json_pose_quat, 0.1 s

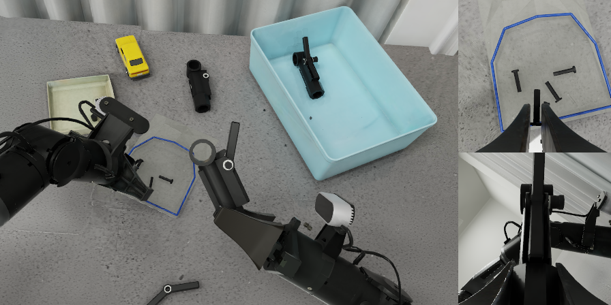R 190 -60 240, 42 87 25, 56 -3 -83, 30. L 337 88 80, 38 -30 -88, -61 -79 1, 7. Camera 0 -3 714, 50 -10 -86, -2 -99 11
{"right": {"position": [0.190, -0.060, 0.240], "rotation": [0.697, -0.611, -0.029, -0.374], "gripper": 0.030}, "left": {"position": [0.337, 0.088, 0.080], "rotation": [0.084, 0.918, -0.310, 0.234], "gripper": 0.007}}

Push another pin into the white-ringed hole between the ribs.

{"right": {"rotation": [0.697, -0.611, -0.030, -0.373], "gripper": 0.000}, "left": {"position": [0.298, 0.104, 0.151], "rotation": [0.123, 0.891, -0.352, 0.258], "gripper": 0.000}}
